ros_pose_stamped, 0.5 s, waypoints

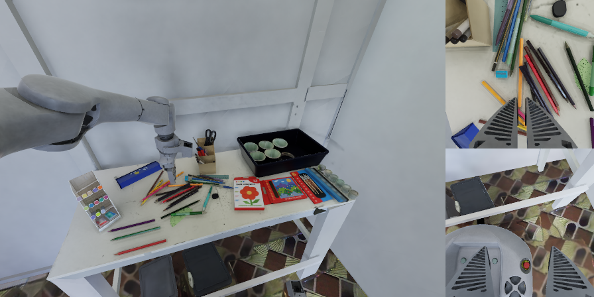R 242 -213 -280, 26 2 -96, 1 -100 -2, 119. L 637 248 52, 4 7 -100, -100 -8 -5, 15. Base. Camera 55 23 647, 81 0 -59, -1 -100 -1
right_pose: {position: {x: 0.2424, y: -0.2135, z: -0.2796}, orientation: {x: -0.991, y: -0.003, z: -0.133, w: 0.010}}
right_gripper: {position: 0.1189}
left_pose: {position: {x: 0.6374, y: 0.2478, z: 0.0515}, orientation: {x: -0.735, y: 0.677, z: 0.009, w: 0.041}}
left_gripper: {position: 0.0148}
base: {forward: 0.0000, left: 0.0000, turn_left: 0.000}

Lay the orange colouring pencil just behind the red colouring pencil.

right_pose: {position: {x: 0.2422, y: -0.2140, z: -0.2800}, orientation: {x: -0.991, y: -0.003, z: -0.134, w: 0.009}}
left_pose: {position: {x: 0.6422, y: 0.2397, z: 0.0287}, orientation: {x: -0.734, y: 0.678, z: 0.008, w: 0.043}}
left_gripper: {position: 0.0158}
